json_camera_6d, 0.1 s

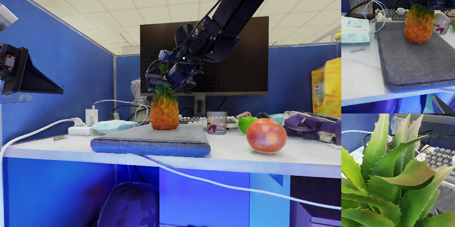R -29 -80 540, -48 27 84, 88 8 47, 87. L -229 -35 271, 41 19 89, 91 -11 -39, 88. Camera 99, 0 -100 -2
{"right": {"position": [-0.029, -0.080, 0.540], "rotation": [-0.058, -0.959, 0.278, 0.877, 0.084, 0.474], "gripper": 0.087}, "left": {"position": [-0.229, -0.035, 0.271], "rotation": [-0.028, -0.975, 0.221, 0.914, -0.114, -0.390], "gripper": 0.088}}

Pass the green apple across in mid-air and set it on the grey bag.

{"right": {"position": [-0.015, -0.094, 0.516], "rotation": [-0.051, -0.962, 0.269, 0.878, 0.085, 0.471], "gripper": 0.088}, "left": {"position": [-0.229, -0.035, 0.271], "rotation": [-0.028, -0.975, 0.220, 0.914, -0.114, -0.390], "gripper": 0.088}}
